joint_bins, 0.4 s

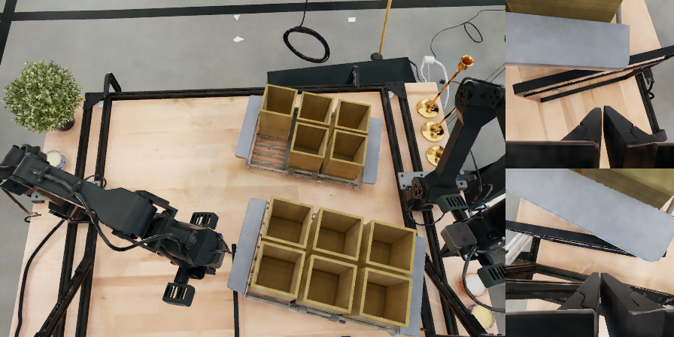R joints 85 60 70 -82 16 71, -180 -391 251, -24 32 -92, 96 21 -18, 0. L joints -24 98 93 -56 5 -12, -195 86 238, -28 -41 -87, -94 28 18, 0. Camera -288 1 1034, 36 -1 -93, -4 -100 0

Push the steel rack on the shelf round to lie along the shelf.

133 131 124 133 131 132 0 128 128 128 128 128 128 0
